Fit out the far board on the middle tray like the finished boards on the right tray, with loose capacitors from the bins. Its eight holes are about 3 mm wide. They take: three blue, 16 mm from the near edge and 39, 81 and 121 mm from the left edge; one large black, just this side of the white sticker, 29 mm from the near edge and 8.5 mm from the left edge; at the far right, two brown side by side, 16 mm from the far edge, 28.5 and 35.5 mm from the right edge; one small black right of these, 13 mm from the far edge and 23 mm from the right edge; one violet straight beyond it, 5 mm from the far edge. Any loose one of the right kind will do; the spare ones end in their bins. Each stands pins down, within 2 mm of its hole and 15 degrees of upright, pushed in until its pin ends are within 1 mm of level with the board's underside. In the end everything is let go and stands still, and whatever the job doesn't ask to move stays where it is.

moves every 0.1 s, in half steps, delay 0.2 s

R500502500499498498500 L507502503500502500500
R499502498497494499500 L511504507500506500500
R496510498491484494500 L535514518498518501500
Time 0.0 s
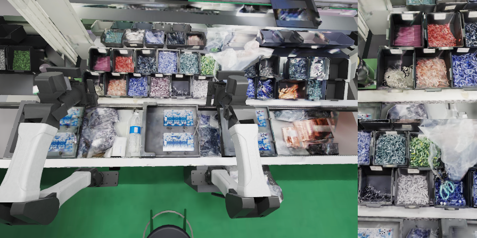C572 R554656326499567574600498503073 L415659322497568573600503501074

R491516496488472491500 L557524528496532500500
R489524497484464489500 L579536533493542500500
R487532498482460490500 L586544532491546501500
R490528499485466491500 L572540526492538503500
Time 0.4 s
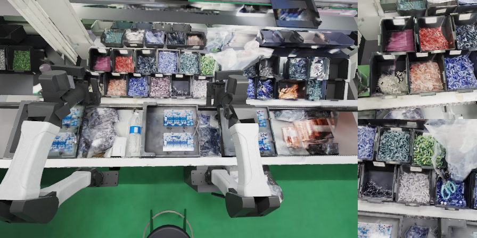C572 R554656326495570572599495511073 L419659325503567574600503493074

R492528498486464492500 L573536523494538501500
R491528496486462492500 L578536523495540503500
R492528498487466494500 L573534519497538502500
R490530499488464496500 L577540514494540501500
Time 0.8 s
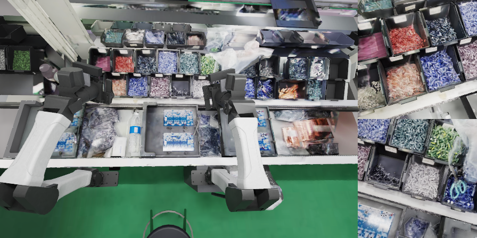C572 R552660325487576564595492529073 L431664330518568571596503473074

R489532497489462497500 L579542510494540501500
R491528496489464497500 L575542510494538501500
R488530496490462499500 L579544505496540500500
R489528497490460499500 L580542504497540502500
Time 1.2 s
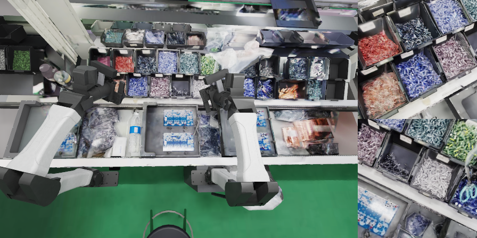C572 R550664324478580556588492546073 L442668333531569566589503455074

R489526497491462501500 L578540501497538502500
R487528498492462503500 L581546497497540502500
R485530498493460504500 L581546494497540499500
R486528497493462504500 L576546493496538500500
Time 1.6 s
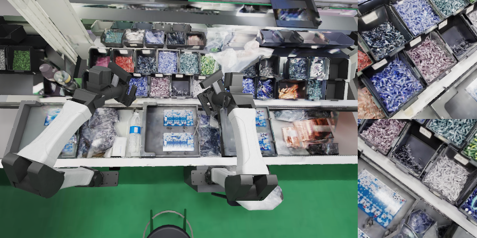C572 R548667323469582548578494562073 L454672334543569559579502439074

R486534497494462506500 L579548487496538500500
R485536498495462508500 L583548486498540501500
R483538496495464508500 L579546484498538501500
R483544492494462509500 L579550479497540499500
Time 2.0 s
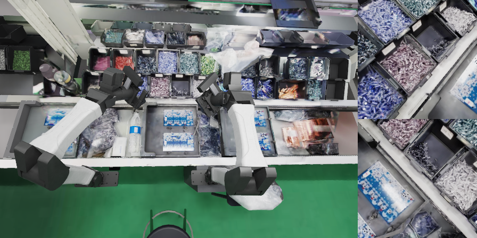C572 R546671322460583539565496576073 L466677333554568550567502426074

R481548488495462510500 L580552477497540499500
R482552486495464510500 L576550474497538499500
R481556481494464513500 L577552469497538499500
R479560478493462516500 L578552466497538499500
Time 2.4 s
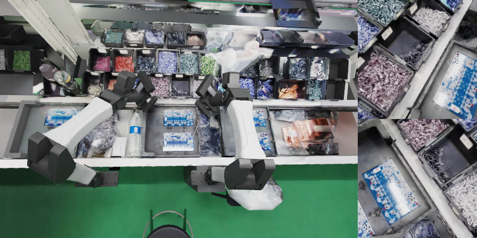C572 R543674323451581532550497586073 L478683331563567539551502414074

R481560477493464516500 L575552465497538499500
R479558478494466518500 L570552461497538499500
R480554479496470517500 L562550464499534498500
R482550478496474517500 L554546466499530498500
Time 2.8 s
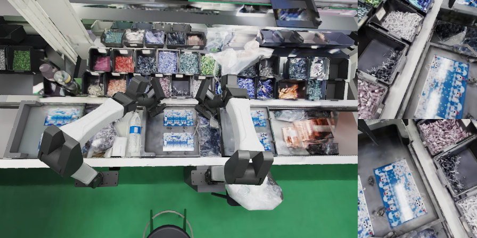C572 R540680322441578523534498594073 L490688326570566527535501406074

R485546479495478515500 L545542470497526499500
R488540481494482513500 L534540474497520502500
R488540481494486513500 L528536480497516502500
R490540480493488511500 L524532482498514501500
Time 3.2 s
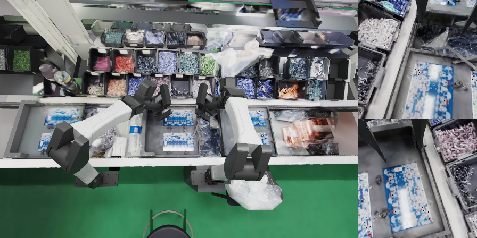C572 R538684321434573516522498598073 L498692322575564517521501402074

R490540480493488511500 L523530484498514501500
R491538482493490511500 L520532483497512502500
R493538481493490511500 L519534481497512502500
R494538483494492509500 L518534484497512502500
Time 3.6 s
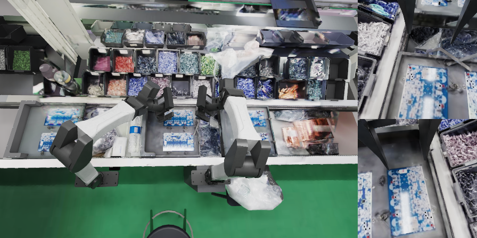C572 R536686321430570513515497599073 L502693320576563514516502401074

R497534483493494507500 L515532486497510502500
R497532483493496507500 L510530486495508503500
R497532483493496507500 L508528490495506503500
R497530483491498508500 L506526491495506503500
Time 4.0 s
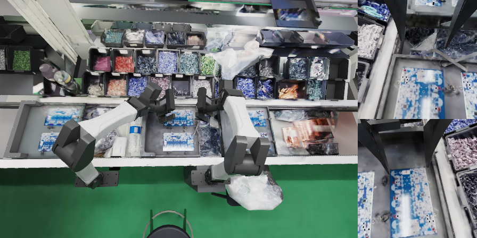C572 R535688320428568510510496599073 L504694319577563511512502401074

R499528484490498506500 L506528491496504505500
R499526484489500505500 L504528491496504505500
R501526483490500504500 L504528491496504505500
R501524483490502504500 L502524492496504505500
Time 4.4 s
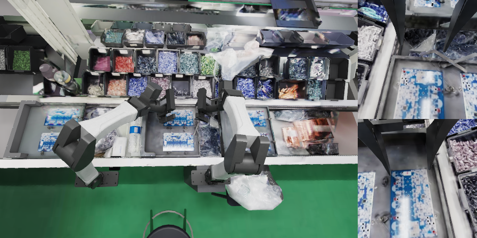C572 R535689320426567510509495600073 L504694319578562510511502401074

R500520486490502504500 L500516496
R500512493494500501500 L501506497
R501506497
hold
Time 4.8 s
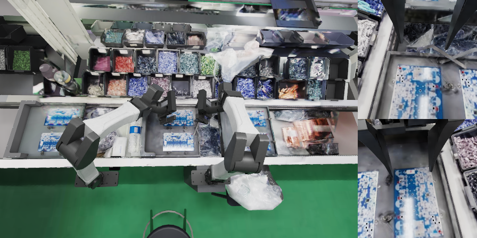C572 R535691319426566507509499600073 L504698318576564508510500400074

hold
hold
hold
L497500502500496500460
L494498506498494501460
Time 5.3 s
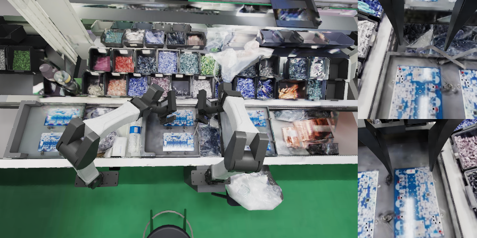C572 R535692319425566507509499600073 L505698318576564508509500400074

R498500501499502498460 L482494520496482505465
R499500503497504495460 L472488534494470509487
R499502510490512487465 L461482550491456512505
R497504518485518479487 L451478561491446515500
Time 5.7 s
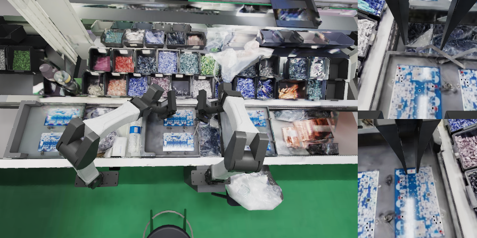C572 R535692318425566507509500600048 L504697318576565508511499401021

R495500529482528471506 L440476570492440514500
R492494540483534466500 L435474571492436514500
R493486546485542465500 L432474565492436514500
R493484546485548465500 L433470563494436513500
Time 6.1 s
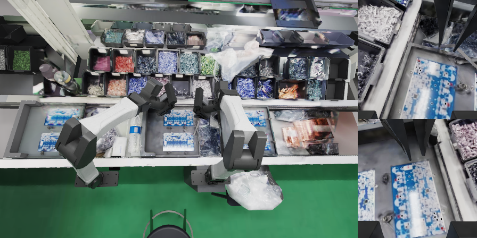C572 R534693320432573507517507598024 L499694324568571519531495405024

R490482549489552467500 L432466561496434509500
R487478551493556469500 L429464560496434509500
R481472552497558472500 L426462555498434508500
R476470552500562477500 L427456557500434507500
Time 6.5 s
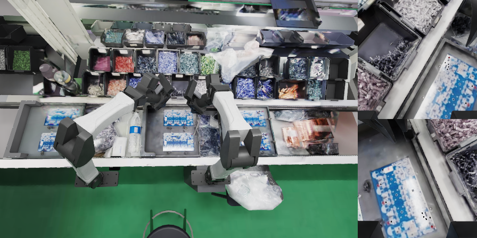C572 R532693325446583512536510593024 L491691330556577531555494417024

R470466554505562481500 L424454552501434506500
R469464552507564484500 L424450552503432505500
R464460553510564489500 L422448548506432506500
R460458553514564492500 L421444547508432505500
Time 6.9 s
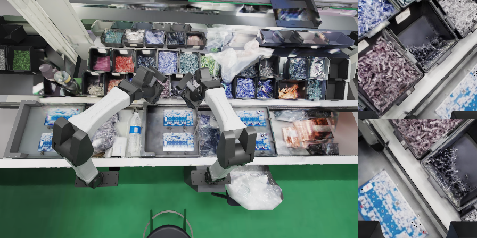C572 R528690331461589523560505580024 L482687336541581542576495436024

R454454552517564497500 L420444542509434504500
R452452551519564500500 L421444540509436504500
R451452549519560505500 L435450531510448501500
R455454545520556506500 L450456526512460500500
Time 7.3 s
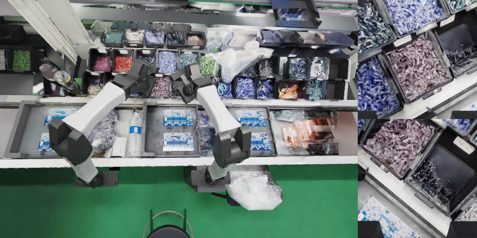C572 R521686337473589536579499561024 L473682341524583551591499460024

R461460540519548507500 L461464517509470499500
R467462534516540507500 L470468512509480499500
R470464531516532507500 L475468513511484498500
R470466528516526507500 L479470511508486497500
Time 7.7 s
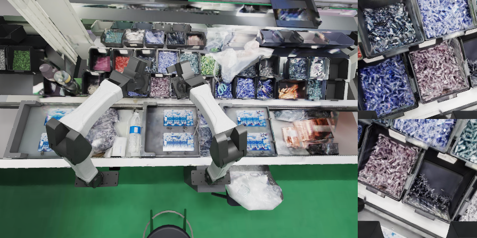C572 R515682342482586547591497541024 L468680343514582555597501474024

R471466525514522508500 L479470511508488497500
R472466527514520508500 L480470510508488497500
R474468526514516508500 L480472510508490497500
R474468523513516506500 L484474508508490497500
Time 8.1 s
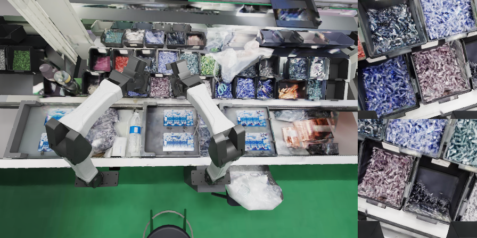C572 R513680344486584552595497530024 L468679344513582555597501476024

R473468521513514506500 L489476505508494497500
R475470520513512506500 L496480500506498499500
R479474515510508505500 L500490500
R482476516509506504500
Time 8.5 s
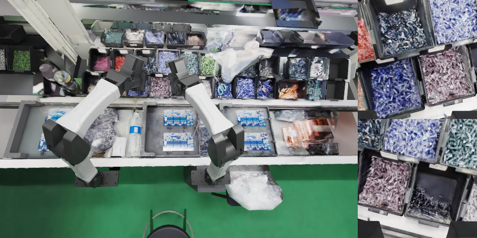C572 R511678345488583555597498524024 L465676345511581558598501480024

R483476515509504504500 L500510500
R483476515509504504500 L500510500
R482476513509502504500 L501510497
R484480512508502502500 L501510497
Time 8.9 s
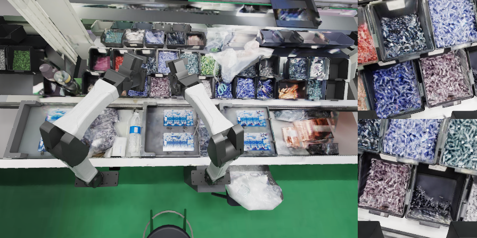C572 R511678345489582556598499522024 L465675345511580560598501480024

R491488508 L499510498
R498496504 L499510498
L499510498
L499510498
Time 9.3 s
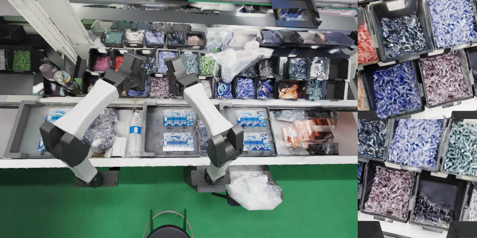C572 R509675347488580559598499521024 L465675345511579560598501480024

L501510497
L501510497
L499512498497502502491
L497516499497506502491
L494530501493518504500
L490542504490530506500
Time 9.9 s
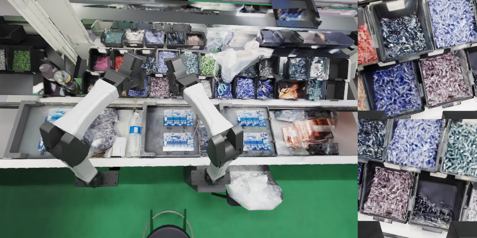C572 R509675347489580559598499521024 L465675345511579560598501480014

L490554506487544506500
L493566507485552507500
L493572504485558507500
L497572502489562505500
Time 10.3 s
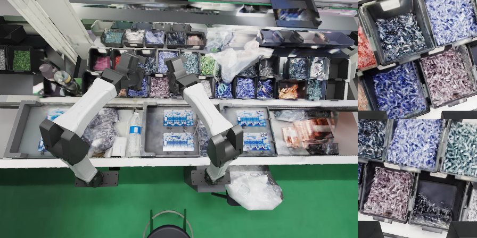C572 R509675347488580559598499521024 L462678347516581557595502469015

L498566504491564501500
L498564504493564497500
L498562504497564495500
L499560503499562494500
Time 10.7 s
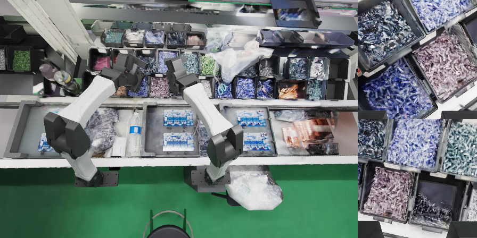C572 R509675347488580559598499521024 L459687349529584547584502445015

L503546498499550494500
L506540499500544493500
L507536500502540492500
L506536501503536493500
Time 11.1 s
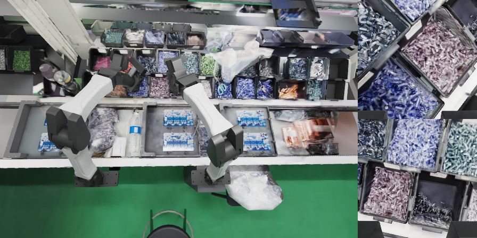C572 R509675347488580559598499521024 L457693351541583538567500426015

L503538498501532494500
L502536496499528494500
L503534498500528493500
L503532501502528492500
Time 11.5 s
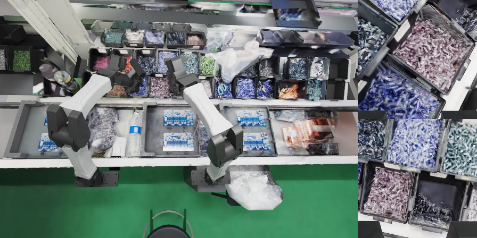C572 R509675347488580559598499521024 L456696352549580534555501417015

L503528498501522494500
L505526497500518496500
L507524496500514496500
L507522496498510497500
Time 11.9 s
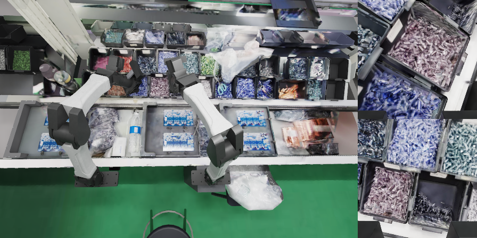C572 R509675347488580559598499521024 L456698353555578530546502411015

L504520495496506498500
L503520493494504499500
L503520493494504499500
L503520493494504499500
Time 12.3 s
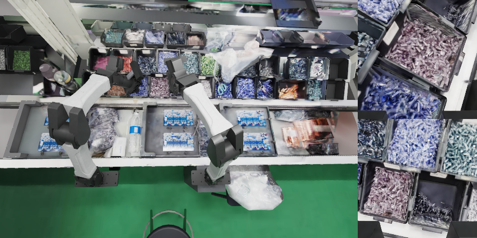C572 R509675347488580559598499521024 L456699353556577529543503410015

L501518494494502499500
L500510496
hold
hold
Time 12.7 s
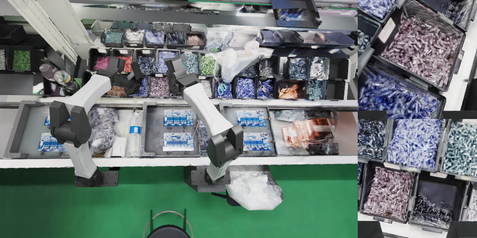C572 R509675347488580559598499521024 L456701353557577527542501409015

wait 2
L502502499
L504502500
L511506503
L518508506
L521510508
L520504509
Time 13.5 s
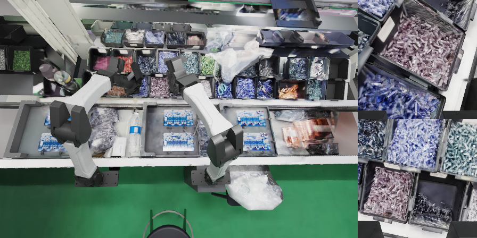C572 R509675347488580559598499521024 L456702353557577526542500409015

L525498513
L528492515
L528494518
L523492519
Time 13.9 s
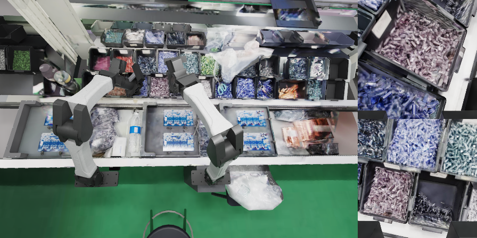C572 R509675347488580559598499521024 L457704352557578525542498409015

L520486521507500500500
L516480523509498499500
L516480523509498499500
L515480521509498499500
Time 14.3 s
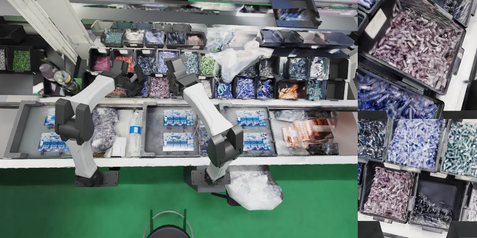C572 R509675347488580559598499521024 L459706352558578523541497409015

L515480521507500500500
L513482518507500500500
L506486513
L500496504
L498496504
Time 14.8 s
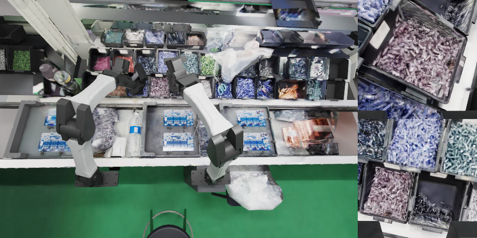C572 R509675347488580559598499521024 L461704354558577525541499409015

L498496504
L499496503
L499496503
L499496503
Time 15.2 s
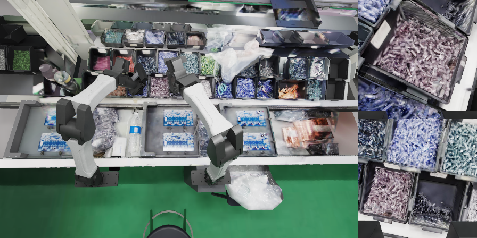C572 R509675347488580559598499521024 L461704354557578526541500409015

L501496502
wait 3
L500498500
hold
L498504501500498500500
L498508501
L497512499
L497518495
L496522493496498500500
L496524490493498500500
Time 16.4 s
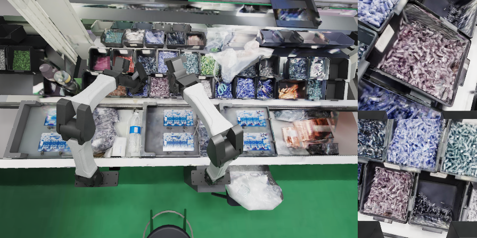C572 R509675347488580559598499521024 L461704356558577528542502409015

L494526487491498501500
L493526485491498501500
L494526487491498501500
L494526487491498501500
L494526487491498501500
L496524486492500503500
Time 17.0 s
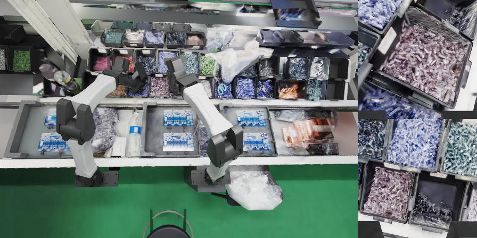C572 R509675347488580559598499521024 L461703356558576529542502409015

L496520486494500501500
L495516489
L496512490
L499506494
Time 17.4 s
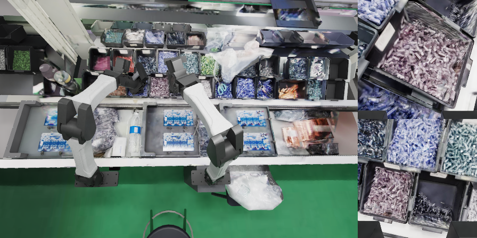C572 R509675347488580559598499521024 L461705356558577528542501409015

L500504496
L500504496
L500504496
L500502496
L500502496
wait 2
L499500498498500501485
L499500498498500501485
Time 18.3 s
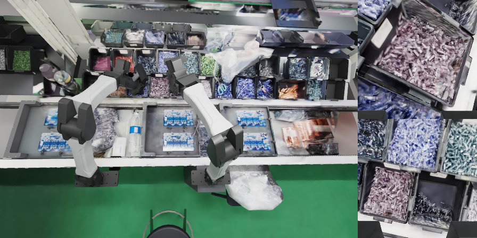C572 R509675347488580559598499521024 L461706355558577527542500409015

hold
hold
hold
hold
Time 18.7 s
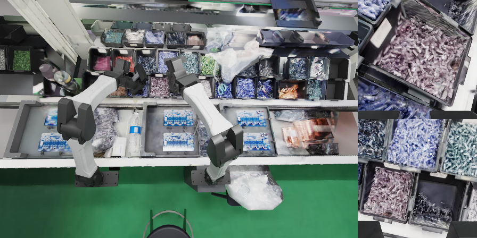C572 R509675347488580559598499521024 L461706355558577527542499409003

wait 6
L500500504
hold
hold
L500498504
hold
hold
R497502502499498503500
R495504503501498506500
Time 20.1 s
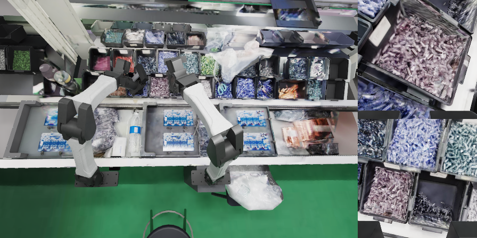C572 R509675347488580559598499521024 L461707354558578526542499409003

R484512505505490516500 L499496503
R474520504506484525500 L499496503
R473516498508478532500 L501492502
R475502497512474538500 L500490500
R478486490515470540500 L500484500
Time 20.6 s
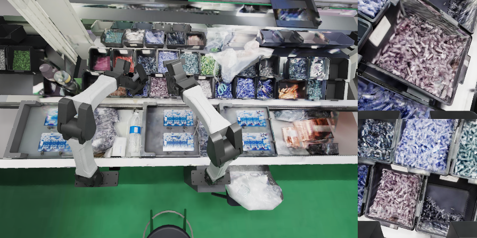C572 R505681349479577561597506525024 L461707354558578526542499409003

R474472485519468542500 L499476498
R475468475521464541500 L497466499
R477470467520462540500 L498458501505500497497
R481470458522460536500 L499446503508500497497
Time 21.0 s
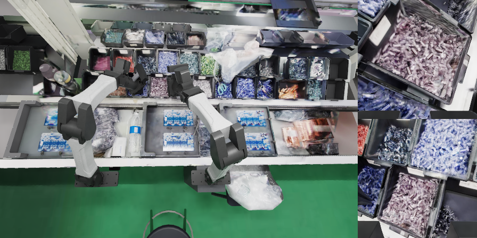C572 R501685349457565562589523538024 L461706354557578525542498409003

R485468453523460533500 L500432504510500496497
R490464443524460532500 L501420506511500495497
R494462440526458531500 L502408511515502493497
R497464431529458527500 L501400513515502493497
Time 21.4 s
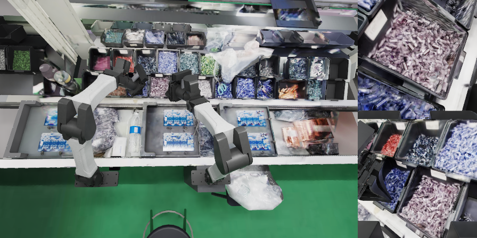C572 R499686345435547559576533556024 L460706352556580522543495410003

R500466425529458524500 L501396513517502494497
R503468414530456522500 L501394516519502493497
R507466409532456520500 L498396513519502493497
R509470405532458518500 L497396511519502493497
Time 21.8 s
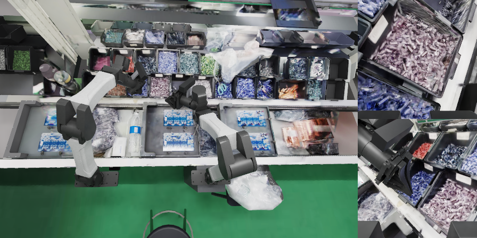C572 R498684335418528551558534574024 L460701351555581521543494410003

R510472402531458516500 L498396513519502493497
R508476429523468511500 L498404513519500493497
R501478441520472509500 L500404514519500493497
R495478447521476508500 L498406508516500492497
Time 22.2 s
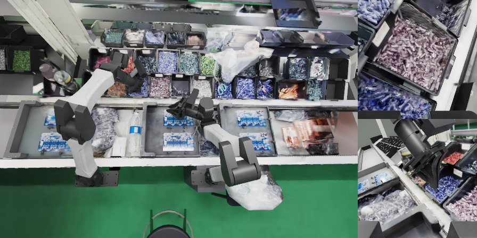C572 R499682321408513536538526589024 L459697351555581520543493410003

R490482461518482506500 L499402510518502491497
R486484478511490503500 L499400510519502493497
R489482493508494502500 L499398510519502493497
R491482496508496502500 L501398509519502493497
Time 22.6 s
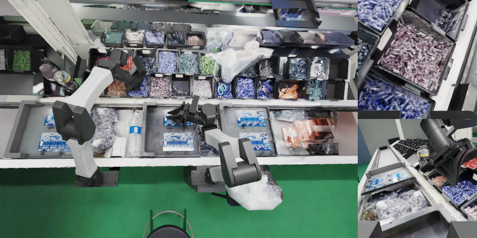C572 R499682314404507527528520594024 L459693352555581520543493410003

R494484499507498500500 L501400509518502491497
R494486499 L501400506518502491497
R497486499 L500400504518502491497
R496484500506500501500 L500400500516502492497
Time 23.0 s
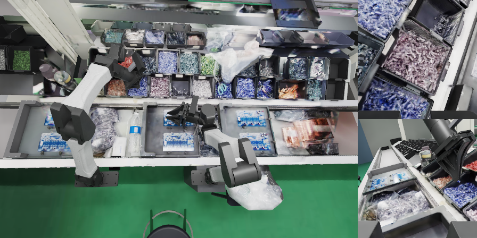C572 R498681313404506526527519594024 L459687352555581521543494410003

R498484501506500501500 L502396496517504489497
R498486501 L503394493517504489497
R499490503 L504392488516506488497
R499494503 L507388484518506487497
